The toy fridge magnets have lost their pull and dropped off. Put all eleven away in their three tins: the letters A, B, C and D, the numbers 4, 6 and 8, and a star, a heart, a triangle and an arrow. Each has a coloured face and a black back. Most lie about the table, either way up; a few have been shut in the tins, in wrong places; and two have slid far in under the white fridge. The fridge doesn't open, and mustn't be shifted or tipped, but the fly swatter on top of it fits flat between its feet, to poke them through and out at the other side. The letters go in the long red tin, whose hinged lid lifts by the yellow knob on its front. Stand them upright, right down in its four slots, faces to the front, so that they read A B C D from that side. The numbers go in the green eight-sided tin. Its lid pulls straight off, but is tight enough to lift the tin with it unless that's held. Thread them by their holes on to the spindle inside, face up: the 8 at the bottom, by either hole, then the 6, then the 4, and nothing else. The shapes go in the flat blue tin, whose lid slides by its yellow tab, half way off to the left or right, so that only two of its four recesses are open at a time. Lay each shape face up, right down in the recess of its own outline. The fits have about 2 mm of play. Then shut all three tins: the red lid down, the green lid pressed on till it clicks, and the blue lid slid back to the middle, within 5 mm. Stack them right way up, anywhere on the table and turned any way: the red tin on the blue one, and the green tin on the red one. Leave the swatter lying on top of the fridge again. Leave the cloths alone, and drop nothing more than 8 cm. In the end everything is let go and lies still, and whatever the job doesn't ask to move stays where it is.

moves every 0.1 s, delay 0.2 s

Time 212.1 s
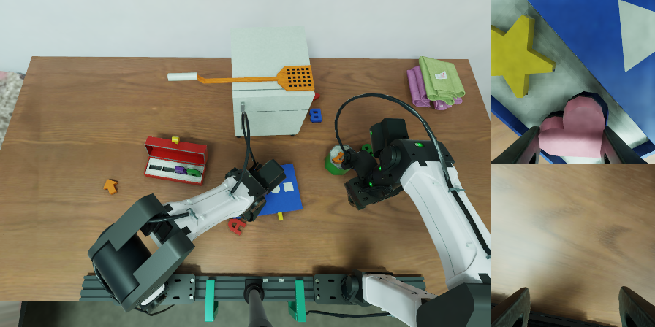C570 R577669289507600496594495534056 L500695292495599513582512443039

L506498491497500498500
L506499493497500497500
L506500493497501498500
L505502493497501498500
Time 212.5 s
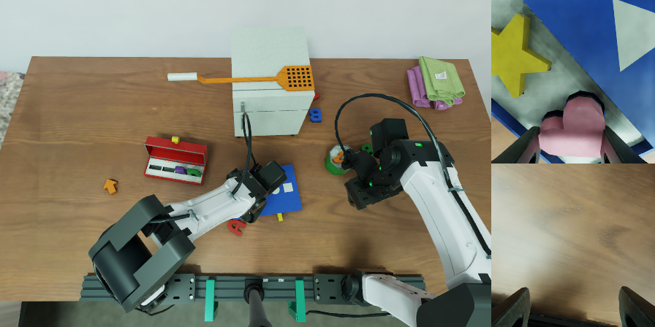C570 R577669289507600496594495534056 L501695291494599512582512444039

L505503492496500499500
L504504492496500499500
L504505493496501499500
L504503493497501498500
L504503493497501498500
L504503493496501499500
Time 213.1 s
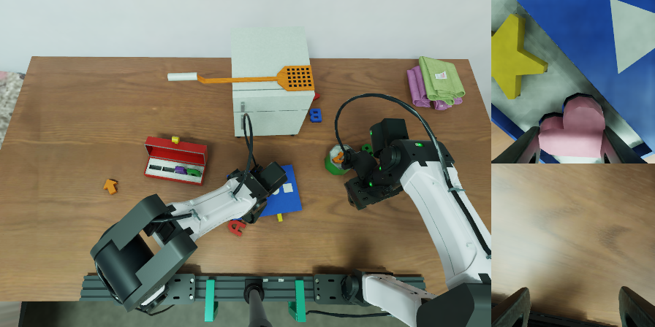C570 R577669289507600496594495534056 L501695291494599511582512444039

L503503492496501499500
L504503493497501498500
L504503494497501498500
L503503493496501499500
L503502493496501499500
L504502494497501498500
L503502496497501498515
L502501497497501499515
L501500498498500499510
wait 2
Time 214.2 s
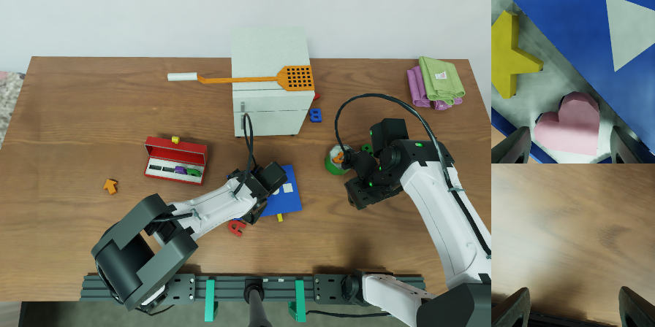C570 R577669289507600496594495534056 L501696290494599510582510443053

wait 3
R499500499 L502490501499501499500
R499501498 L503479502500501498500
R483503494502496501487 L504465506502500498500
R467506490503492501487 L506453510504500497500
